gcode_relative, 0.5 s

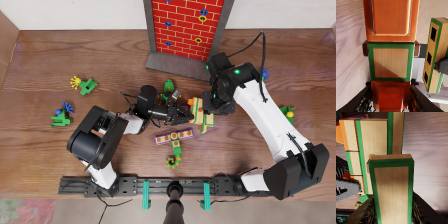R 252 -122 174, -3 15 -99, -8 -99 -15, 31. L 246 -55 118, -15 -98 -15, -2 -15 99, 30. Camera 0 21 873, 34 1 -94, 0 -100 -1

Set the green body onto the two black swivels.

T1 G91 G1 X5.6 Y11.0 Z-16.6 A0.7 B0.0 C-2.1 S19.7
T2 G91 G1 X0.4 Y0.2 Z0.4 A0.0 B-0.2 C0.1 S19.7
